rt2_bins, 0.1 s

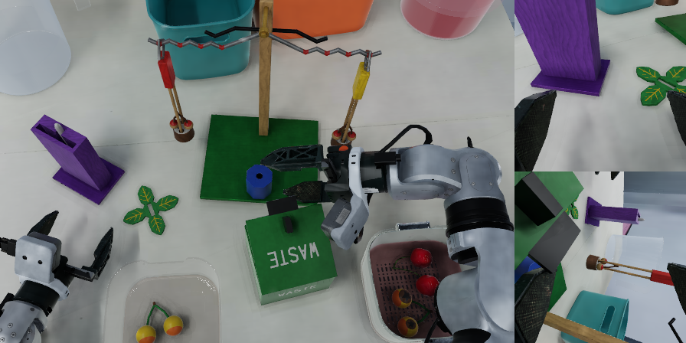R 332 -86 164, 21 90 -38, 7 37 93, 82. L 332 204 56, 91 -33 -23, -36 -93 -9, 82. Camera 80 -32 682, 45 -4 -89, -9 -100 0

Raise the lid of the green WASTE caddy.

0 121 127 135 131 127 128 0 128 128 128 128 128 128 0
